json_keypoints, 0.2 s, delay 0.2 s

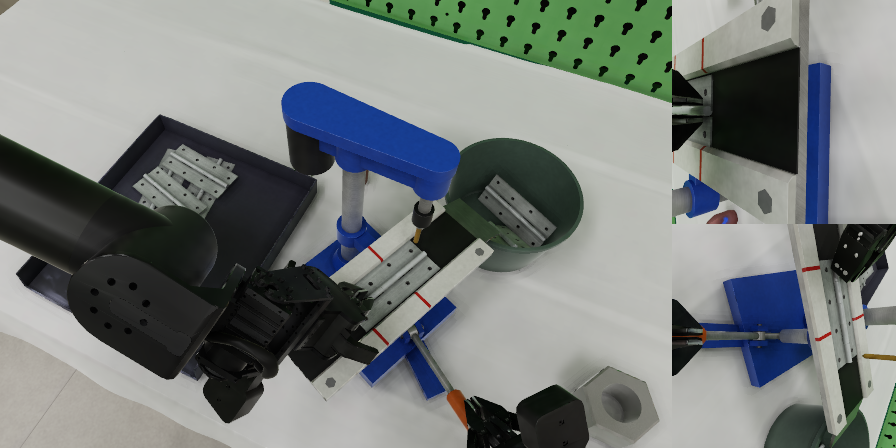R 410 -181 121, 49 59 -64, 77 -64 0, 0. L 453 -7 171, 60 -24 -76, 38 93 0, 7. Camera 216 -96 772, 46 23 -86, 45 -89 0
{"right": {"points": [351.1, -251.9, 197.9, 402.2, -175.0, 120.6, 417.5, -187.8, 120.6]}, "left": {"points": [380.8, 22.0, 261.9, 458.1, 5.4, 170.6, 447.8, -19.9, 170.5]}}

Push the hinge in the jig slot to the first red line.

{"right": {"points": [351.1, -251.8, 198.0, 402.2, -174.9, 120.7, 417.6, -187.7, 120.7]}, "left": {"points": [386.5, 19.1, 260.7, 462.7, -0.9, 169.6, 455.1, -19.4, 169.5]}}
